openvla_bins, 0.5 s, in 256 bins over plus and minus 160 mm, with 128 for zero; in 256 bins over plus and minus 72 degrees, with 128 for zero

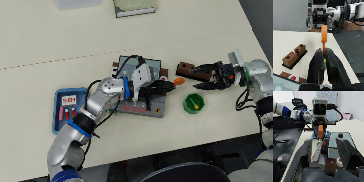R 158 -33 552, -99 12 -6, -13 -89 43, 38. L 98 -13 569, 99 -7 16, 13 89 -43, 3. Camera 686, 0 -35 -94

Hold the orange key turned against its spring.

100 135 123 128 132 125 120 128 128 128 128 128 128 0
